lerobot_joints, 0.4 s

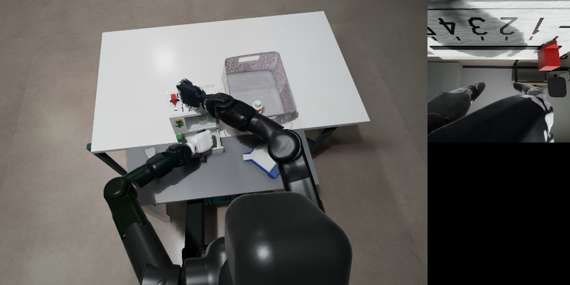R joints -103 -8 95 48 -54 -12 -6, 640 124 273, 82 6 -57, -8 100 0, 39, tips -15 77 174, -17 138 183, -23 96 122, -42 99 120, -60 102 115. L joints -57 36 -64 3 70 -16 -17, 516 93 43, 54 13 -83, 22 -98 -1, 14, tips -5 102 167, -6 139 177, 4 105 117, 24 109 118, 42 111 116. Camera 63 58 1043, 40 -1 -91, -8 -100 -2
{"right_j1.pos": -102.7, "right_j2.pos": -7.8, "right_j3.pos": 95.5, "right_j4.pos": 48.0, "right_j5.pos": -54.2, "right_j6.pos": -12.5, "right_j7.pos": -6.1, "right_grip.pos": 40, "right_thumb_x.pos": -15.4, "right_thumb_y.pos": 77.4, "right_thumb_z.pos": 174.2, "right_index_x.pos": -16.8, "right_index_y.pos": 137.8, "right_index_z.pos": 183.3, "right_middle_x.pos": -23.2, "right_middle_y.pos": 95.9, "right_middle_z.pos": 122.0, "right_ring_x.pos": -42.4, "right_ring_y.pos": 99.3, "right_ring_z.pos": 119.6, "right_little_x.pos": -60.4, "right_little_y.pos": 101.8, "right_little_z.pos": 115.0, "left_j1.pos": -57.1, "left_j2.pos": 36.0, "left_j3.pos": -63.9, "left_j4.pos": 2.9, "left_j5.pos": 69.9, "left_j6.pos": -15.7, "left_j7.pos": -16.9, "left_grip.pos": 15, "left_thumb_x.pos": -4.5, "left_thumb_y.pos": 102.4, "left_thumb_z.pos": 167.2, "left_index_x.pos": -5.7, "left_index_y.pos": 139.1, "left_index_z.pos": 177.3, "left_middle_x.pos": 4.4, "left_middle_y.pos": 105.1, "left_middle_z.pos": 116.9, "left_ring_x.pos": 24.0, "left_ring_y.pos": 109.2, "left_ring_z.pos": 117.7, "left_little_x.pos": 41.9, "left_little_y.pos": 111.4, "left_little_z.pos": 116.2}

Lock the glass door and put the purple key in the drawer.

{"right_j1.pos": -102.7, "right_j2.pos": -7.8, "right_j3.pos": 95.5, "right_j4.pos": 48.0, "right_j5.pos": -54.2, "right_j6.pos": -12.5, "right_j7.pos": -6.1, "right_grip.pos": 46, "right_thumb_x.pos": -15.4, "right_thumb_y.pos": 77.7, "right_thumb_z.pos": 174.1, "right_index_x.pos": -16.8, "right_index_y.pos": 137.5, "right_index_z.pos": 183.3, "right_middle_x.pos": -23.2, "right_middle_y.pos": 95.9, "right_middle_z.pos": 122.0, "right_ring_x.pos": -42.4, "right_ring_y.pos": 99.3, "right_ring_z.pos": 119.6, "right_little_x.pos": -60.4, "right_little_y.pos": 101.8, "right_little_z.pos": 115.0, "left_j1.pos": -59.3, "left_j2.pos": 35.9, "left_j3.pos": -68.1, "left_j4.pos": 4.7, "left_j5.pos": 68.5, "left_j6.pos": -13.2, "left_j7.pos": -14.3, "left_grip.pos": 38, "left_thumb_x.pos": -4.4, "left_thumb_y.pos": 97.9, "left_thumb_z.pos": 168.6, "left_index_x.pos": -5.9, "left_index_y.pos": 144.6, "left_index_z.pos": 178.9, "left_middle_x.pos": 4.4, "left_middle_y.pos": 105.1, "left_middle_z.pos": 116.9, "left_ring_x.pos": 24.0, "left_ring_y.pos": 109.2, "left_ring_z.pos": 117.7, "left_little_x.pos": 41.9, "left_little_y.pos": 111.4, "left_little_z.pos": 116.2}
